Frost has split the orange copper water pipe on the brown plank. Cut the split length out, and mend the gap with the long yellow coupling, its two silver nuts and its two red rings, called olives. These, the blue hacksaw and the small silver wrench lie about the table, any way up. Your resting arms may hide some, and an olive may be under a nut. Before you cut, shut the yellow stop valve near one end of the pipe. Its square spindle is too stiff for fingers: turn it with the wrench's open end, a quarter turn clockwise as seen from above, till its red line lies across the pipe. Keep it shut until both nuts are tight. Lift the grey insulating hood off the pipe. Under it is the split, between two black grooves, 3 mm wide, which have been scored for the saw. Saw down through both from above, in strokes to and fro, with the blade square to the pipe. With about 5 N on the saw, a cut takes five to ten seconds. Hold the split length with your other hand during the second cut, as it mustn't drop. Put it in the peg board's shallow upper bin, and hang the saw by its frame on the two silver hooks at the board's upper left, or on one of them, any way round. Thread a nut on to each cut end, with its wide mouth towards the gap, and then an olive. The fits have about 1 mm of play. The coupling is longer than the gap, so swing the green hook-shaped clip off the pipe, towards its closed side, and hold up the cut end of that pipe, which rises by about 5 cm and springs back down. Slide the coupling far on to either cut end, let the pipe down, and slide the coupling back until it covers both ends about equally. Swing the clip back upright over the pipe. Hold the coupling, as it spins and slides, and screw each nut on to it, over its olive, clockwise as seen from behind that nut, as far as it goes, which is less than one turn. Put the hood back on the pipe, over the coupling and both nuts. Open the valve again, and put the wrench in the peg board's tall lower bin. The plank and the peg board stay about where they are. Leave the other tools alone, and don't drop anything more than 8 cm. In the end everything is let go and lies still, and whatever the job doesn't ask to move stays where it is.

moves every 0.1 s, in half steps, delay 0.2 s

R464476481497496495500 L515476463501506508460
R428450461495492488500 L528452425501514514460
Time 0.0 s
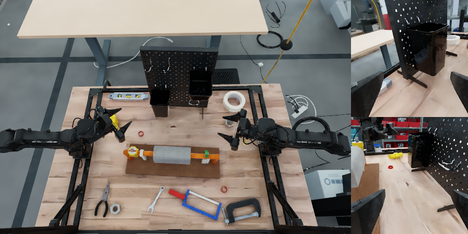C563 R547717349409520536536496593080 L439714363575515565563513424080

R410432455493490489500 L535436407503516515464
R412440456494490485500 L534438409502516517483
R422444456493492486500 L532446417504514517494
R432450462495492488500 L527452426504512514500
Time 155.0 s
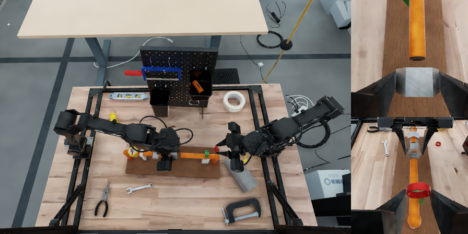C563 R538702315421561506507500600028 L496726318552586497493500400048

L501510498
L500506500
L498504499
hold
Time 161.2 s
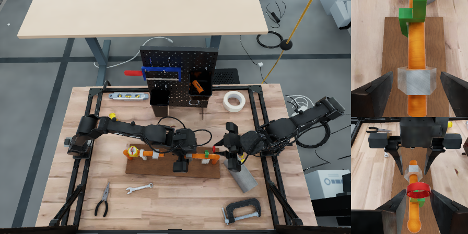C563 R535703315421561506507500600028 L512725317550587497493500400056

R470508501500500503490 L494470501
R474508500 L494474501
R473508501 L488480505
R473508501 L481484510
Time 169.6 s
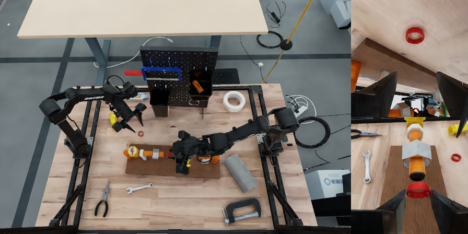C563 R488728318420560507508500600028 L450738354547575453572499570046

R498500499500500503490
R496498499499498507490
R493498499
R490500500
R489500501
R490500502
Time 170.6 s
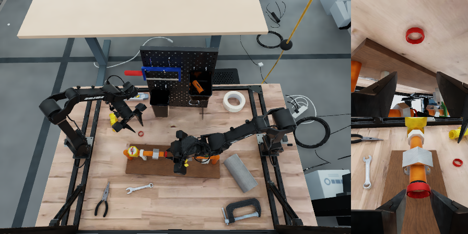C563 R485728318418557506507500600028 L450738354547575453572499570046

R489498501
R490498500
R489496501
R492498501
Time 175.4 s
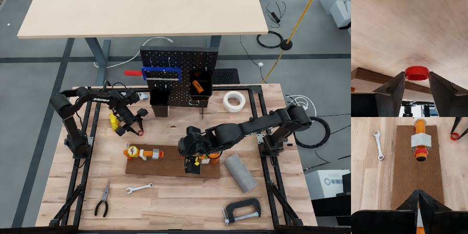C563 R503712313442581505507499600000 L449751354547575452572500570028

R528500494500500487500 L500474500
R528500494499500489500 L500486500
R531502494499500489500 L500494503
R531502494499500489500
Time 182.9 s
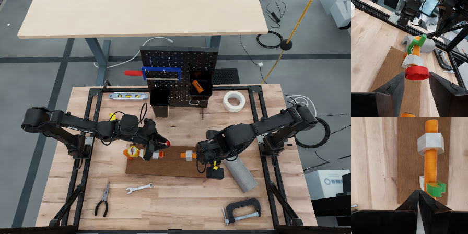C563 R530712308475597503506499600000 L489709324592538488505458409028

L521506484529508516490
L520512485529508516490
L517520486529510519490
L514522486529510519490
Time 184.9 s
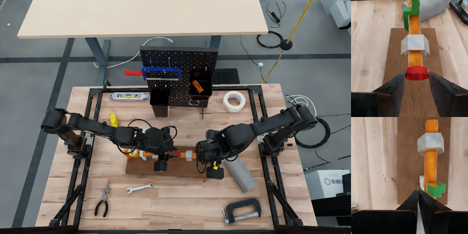C563 R530712308475597503506499600000 L497722317575566495493500400028

L500512500
L500508500
L500506500
L501508498
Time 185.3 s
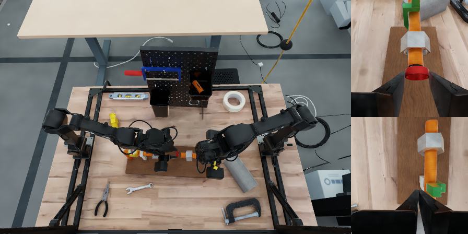C563 R530712308475597503506499600000 L498724317575566495493500400028

L501510498
L501512498
L502510501
L500512500
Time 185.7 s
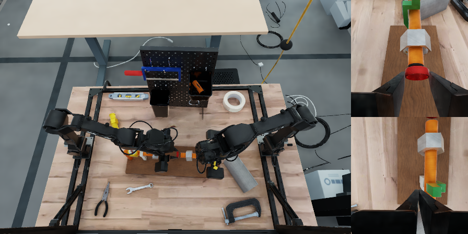C563 R530712308475597503506499600000 L498725317575566495493500400028

L499512502
L499508502
L498504499
hold
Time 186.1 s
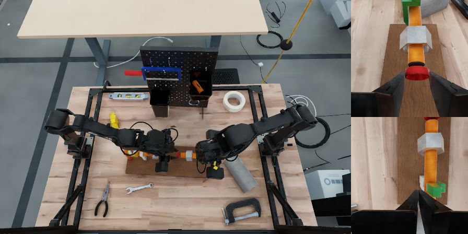C563 R530712308475597503506499600000 L498727317575566495493500400028

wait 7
L500502500
L503502500
L506502499
L508500499
L511496499
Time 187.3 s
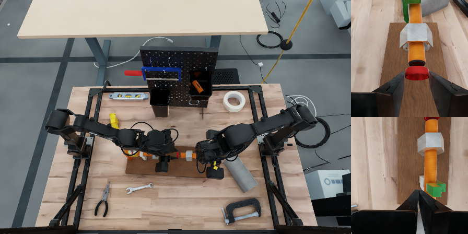C563 R530712308475597503506499600000 L498727317574567495493500400028

L511498499
L510496500
L506498499
L507498501
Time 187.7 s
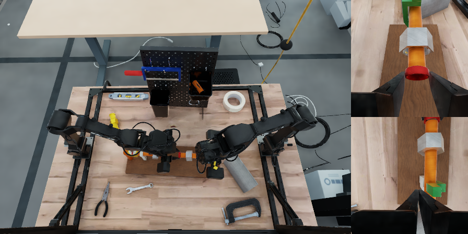C563 R530712308475597503506499600000 L500727317575567495493500400028

L508498499
L508498499
L508498499
L511498499
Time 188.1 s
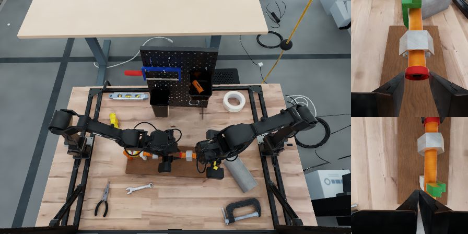C563 R530712308475597503506499600000 L501727317575566495493500400028

L508498499
L507496501
L508498499501500498490
L510498500
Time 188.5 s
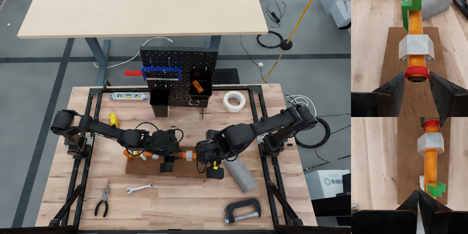C563 R530712308475597503506499600000 L503727317575566495493500400028

L510496500
L510498500
L508498499
L506498499500500500514
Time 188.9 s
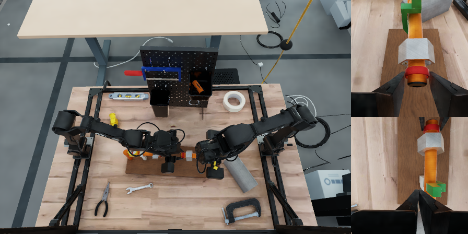C563 R530712308475597503506499600000 L504727317575566495493501400028

L503498500500500500513
L500498500500500500510
hold
hold
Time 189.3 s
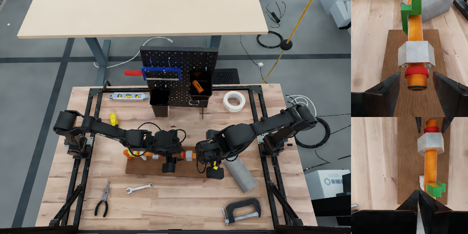C563 R530712308475597503506499600000 L505727317575566495493501400038

hold
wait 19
R500510500 L500488500
R500522500 L496480499
R502530501 L496470502
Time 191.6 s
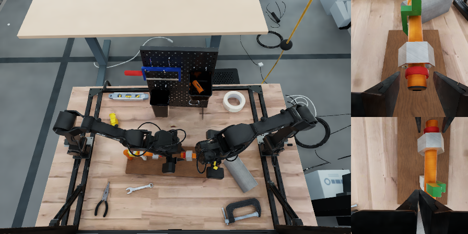C563 R530712308475597503506499600000 L505727317575566495493501400039

R499528502 L494470501
R499526502 L495472503
R501516511 L494474501
R502506520 L496472502
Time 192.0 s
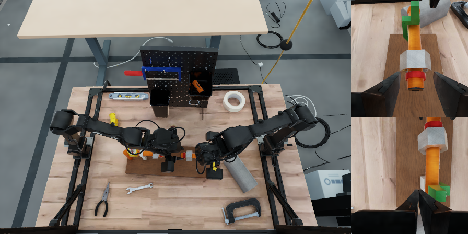C563 R529717308475597503507499600000 L504721317575566495493501400039

R504502527 L488476505500500500523
R501500527 L481482510500500500523
R502500525 L479488513500500500514
R503504521 L477486512
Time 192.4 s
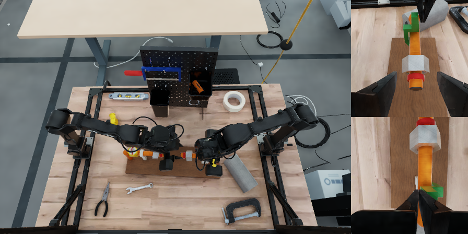C563 R530719312475597503507499600000 L503716318575566496493501400053

R501504514 L477486515
R500504513 L477484512
R501504514 L477486515
R501504514 L479488513
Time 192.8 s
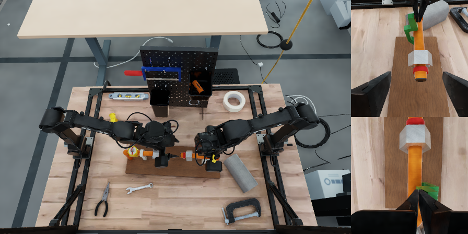C563 R530719316475597502507499600000 L498713320575566496493501400061

R501504514 L477488512
R503504513 L477488512
R503504513 L477488512
R501504514 L476486514
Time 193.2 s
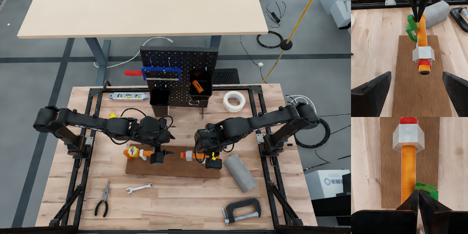C563 R530720318475597502507499600000 L494710323575566496493501400061

R501504514 L476488514
R501504514 L477488512
R501504514 L476490514
R501504511 L477490512
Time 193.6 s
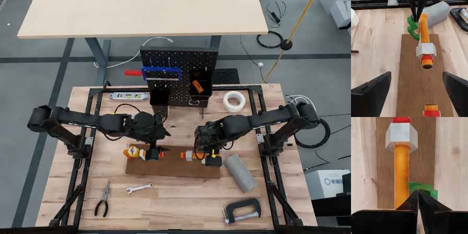C563 R530720321475597502507500600000 L490707325575566496493501400061

R501504511 L477492512
R503504513 L476498514
R503504513 L474500515
R501504514 L473500517
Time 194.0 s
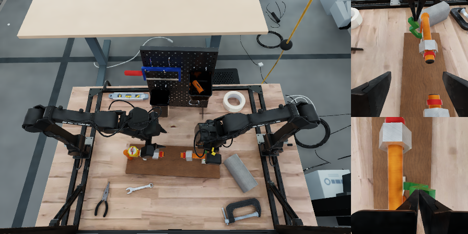C563 R530721323475597502507500600000 L485705328575566496493501400061

R501504511 L476498514
R502502507 L477504515503502503500
L477510515504502501500
L476512514504504501500
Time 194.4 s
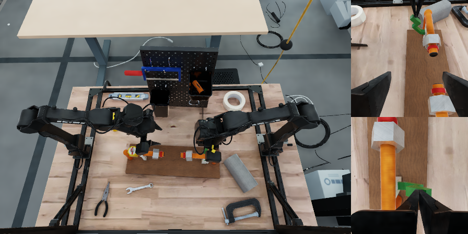C563 R531721326475597502507500600000 L480704331575566496493501400061

L476514514
L476510514503502500500
L476512514504504501500
L474514515504504501500
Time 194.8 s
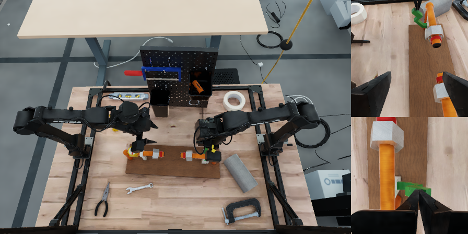C563 R531721326475597502507500600000 L475706334575566496491503400061

L476512514
L476512514510506500500
L479512513517512501500
L477512515520516501500
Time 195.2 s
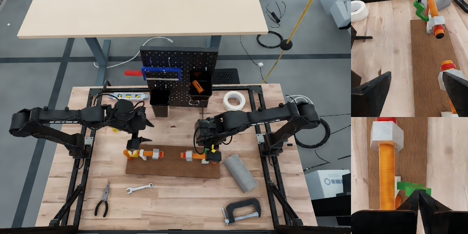C563 R531721326475597502507500600000 L471708337575566496489506401061

L476516514519516502500
L476514514517514501500
L477512512517514501500
L476512514517514501500
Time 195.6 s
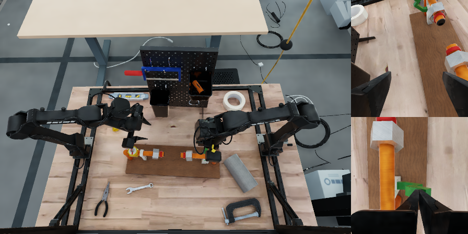C563 R531721326475597502507500600000 L466711339574567496478518404061

L476512514519516502500
L477512515519514502500
L477512515516514503500
L477512515515514504500
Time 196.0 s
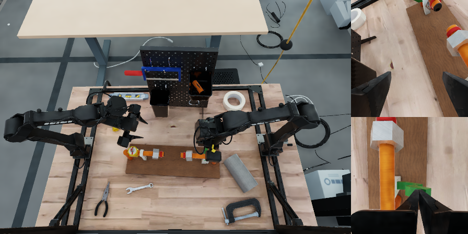C563 R531721326475597502507500600000 L461713342572569497468529410061

L476514514515514504500
L477512512515514504500
L476514514515514504500
L476512514513514506500
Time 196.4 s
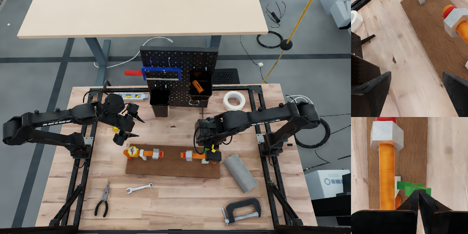C563 R531721326475597502507500600000 L457715345570571497459537417061

L476512514513516506500
L476514514513514506500
L476514514512514505500
L476512514511514506500
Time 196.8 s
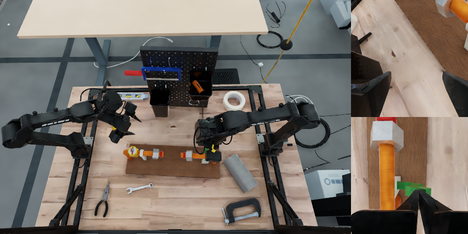C563 R531721326475597502507500600000 L452718348567574496449542425061

L476512514509514508500
L476512514509514508500
L476514514509512508500
L476514514508512509500
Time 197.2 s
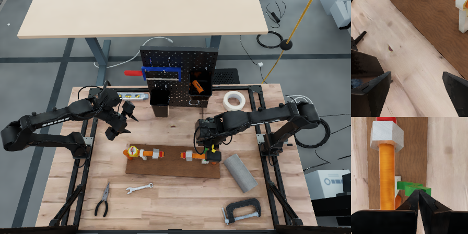C563 R531721326475597502507500600000 L447720350564577495441545433061

L476514514508514509500
L477514512507514511500
L477512512505512509500
L476512514504512511500
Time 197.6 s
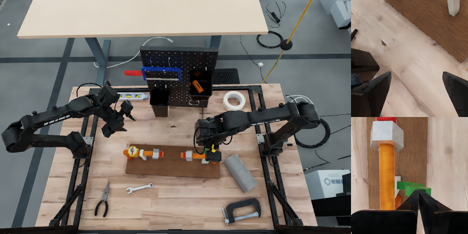C563 R531721326475597502507500600000 L442722353558581494432545442061

L476512514504514511500
L476512514504514511500
L476514514502512510500
L476514514501512511500
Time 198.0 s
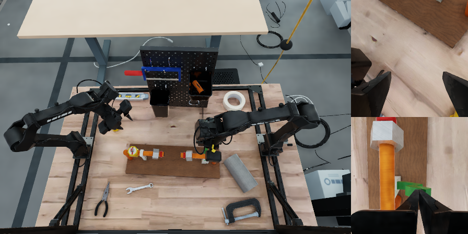C563 R531721326475597502507500600000 L437725356552585491424541449061

L476512514498510512500
L476512514498510512500
L476512514498510512500
L476512514498512512500
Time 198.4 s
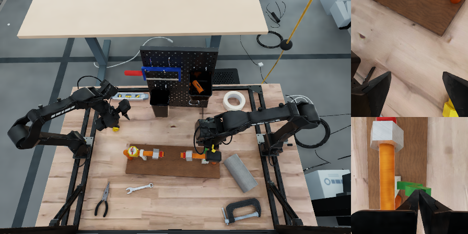C563 R531721326475597502507500600000 L432727358544589487418535455061

L474514512498510512500
L476512514495508512500
L476512514494508511500
L476512514494510511500
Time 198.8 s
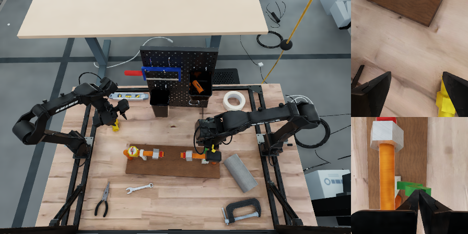C563 R531721326475597502507500600000 L427729361536591482412528462061

L474512512495508512500
L474512512493506512500
L477512512491504511500
L478512511492504509500
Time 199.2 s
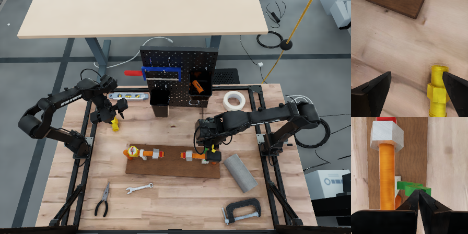C563 R531721326475597502507500600000 L423732364528593476408519465061

L481508510494504508500
L482508509494504508500
L485508509493502505500
L486506507493502505500
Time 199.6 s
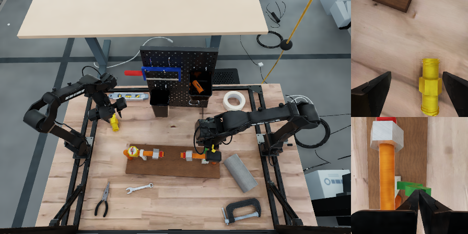C563 R531721326475597502507500600000 L419734366522593471406512467061

L488506505495502506500
L491504505
L491504505497500503500
L492504504
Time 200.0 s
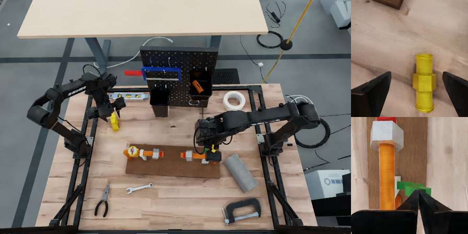C563 R531721326475597502507500600000 L416735367519593467406508468061

L492504504496502502500
L492504504
L492504504496500502500
L493504505497500503500
